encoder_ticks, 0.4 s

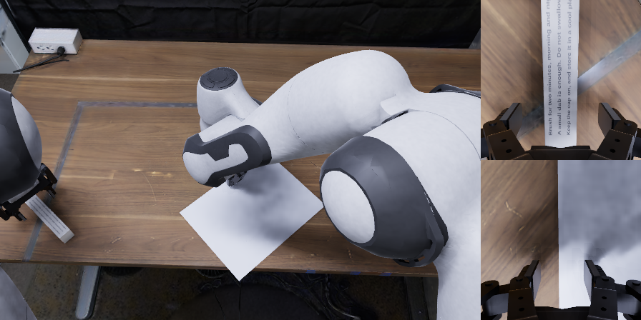R joints 20 34 12 -112 -11 144 41, 523 73 31, -1 0 -100, -74 -67 1, 40. L joints 10 21 19 -136 -16 155 128, 429 511 34, 0 0 -100, -76 64 0, 69. Camera 19 25 873, 54 1 -84, 2 -100 0
2279,2435,2180,777,1923,3689,2519,40,2157,2292,2270,500,1860,3815,3505,69

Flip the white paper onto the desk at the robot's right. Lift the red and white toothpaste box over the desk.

2281,2447,2178,780,1920,3700,2521,40,2164,2305,2260,503,1851,3826,3511,70
